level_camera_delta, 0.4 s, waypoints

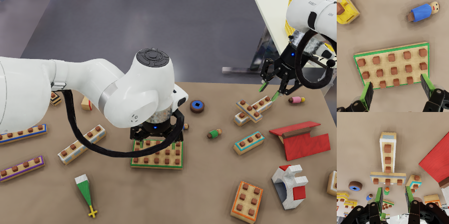R 325 667 611, -38 89 -24, 63 6 -77, 45. L -33 719 443, -1 100 -1, 100 1 -5, 88. Camera 778, 0 78 62, 100 0 0

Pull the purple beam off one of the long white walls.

R498523518492506502501 L500500500
